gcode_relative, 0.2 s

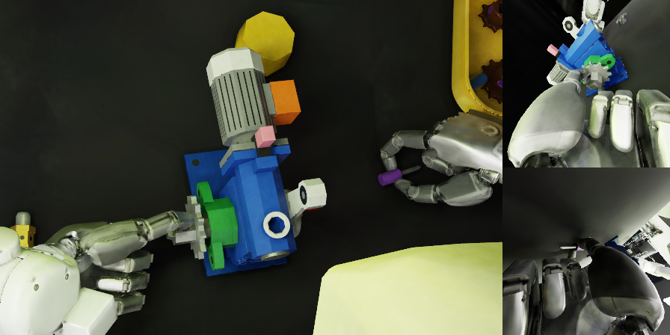R 415 -212 8, -14 48 -86, -96 -29 -1, 11, tips -43 -88 194, -40 -105 194, -22 -77 100, -1 -79 92, 17 -86 81. L 322 78 76, 17 -99 0, 1 0 -100, 42, tips -49 73 198, -47 124 199, -21 76 100, 0 78 94, 19 84 83. Camera 140 211 900, 29 -24 -93, -3 -97 24

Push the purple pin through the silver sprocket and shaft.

T1 G91 G1 X0.0 Y0.1 Z0.0 A0.3 B-1.4 C-1.8 S0.0
T2 G91 G1 X-7.9 Y16.0 Z5.1 A0.1 B0.0 C-0.2 S48.2
T2 M100 (thumb) -0.6 -1.2 0.2
T2 M100 (index) -0.4 1.0 0.2
